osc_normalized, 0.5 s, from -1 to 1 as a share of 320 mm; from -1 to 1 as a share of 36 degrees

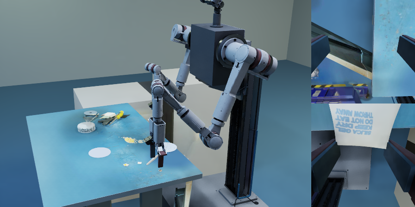R 251 -200 42, 0 -1 -100, 2 -100 1, 54. L 478 408 127, 2 0 -100, 3 -100 0, 78. Camera 945 1676 883, -32 -88 -34, -94 34 0

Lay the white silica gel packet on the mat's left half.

[0.367, 0.391, 0.033, 0.145, -0.401, 0.479, -0.17, 0.000, 0.000, 0.000, 0.000, 0.000, 0.000, -1.00]
